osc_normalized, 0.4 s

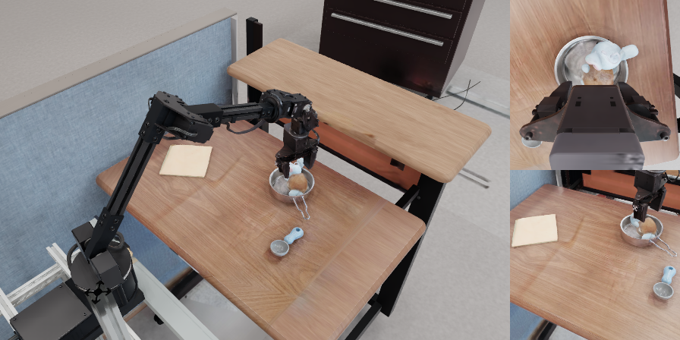R 428 -64 72, 1 0 -100, 95 -31 1, 51. Camera -138 -473 729, 53 49 -69, 68 -73 0

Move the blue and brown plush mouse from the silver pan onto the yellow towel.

[-0.006, -0.011, -0.137, 0.019, 0.004, 0.002, -0.80]
